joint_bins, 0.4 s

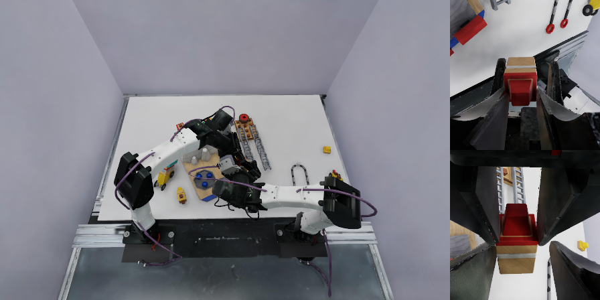R joints 73 84 47 -15 74 8, 230 -87 158, 97 -10 -20, 6 -74 67, 52. L joints -42 102 89 -45 25 -58, 238 -59 181, 6 -63 -77, 11 -77 63, 31. Camera -173 14 950, 51 -2 -86, -1 -100 1

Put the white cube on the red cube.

128 128 128 128 127 128 146 128 128 128 128 128 128 48
